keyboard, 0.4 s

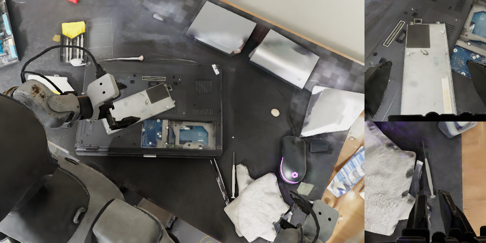R 242 721 -27, 12 97 23, 83 3 -56, 14. L -121 678 256, 72 61 33, 41 0 -91, 82. Camera 765, 0 95 30, 100 0 0

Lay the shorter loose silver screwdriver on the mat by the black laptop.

-
